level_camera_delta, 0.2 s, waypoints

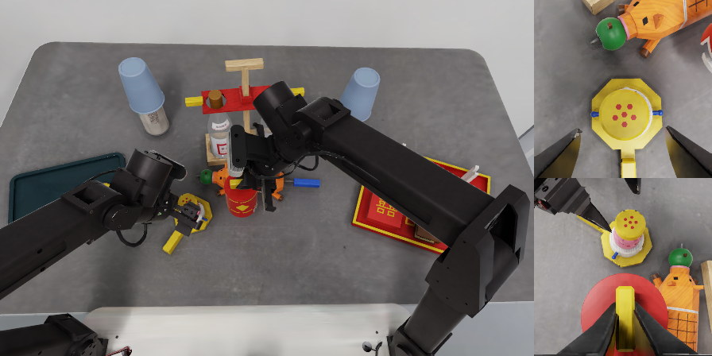R -32 583 291, -56 83 -5, -10 0 100, 12. L -162 651 271, 21 89 39, 88 0 -48, 63. Camera 747, 3 89 46, 100 -3 0

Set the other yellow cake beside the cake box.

R500500500500500500488 L501496503502499498501
